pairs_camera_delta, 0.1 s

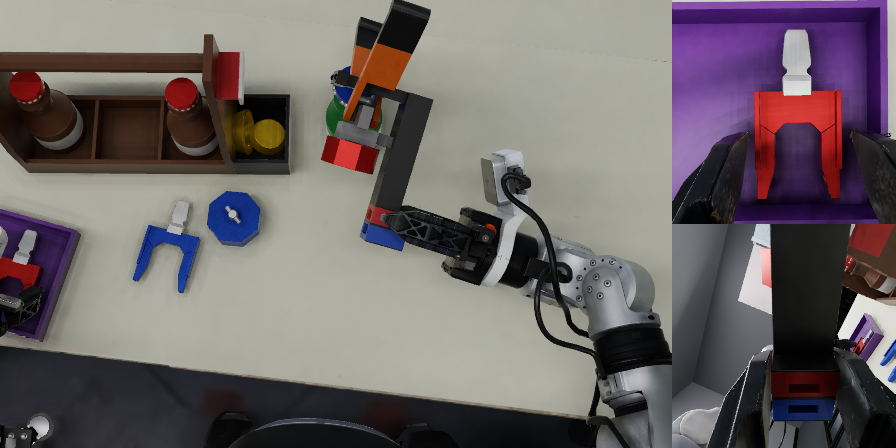R 48 -5 826, -94 -30 -17, -13 -13 98, 30. L -332 64 961, 12 -21 97, 97 25 -7, 56. Camera 967, 0 -25 -97

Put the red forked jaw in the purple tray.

R: position x=+0 y=-3 z=-4 rotation rx=+0.2 ry=-0.5 rz=+0.2 grip=-30 | L: position x=+0 y=+0 z=+0 rotation rx=-0.1 ry=+0.0 rz=+0.0 grip=-1
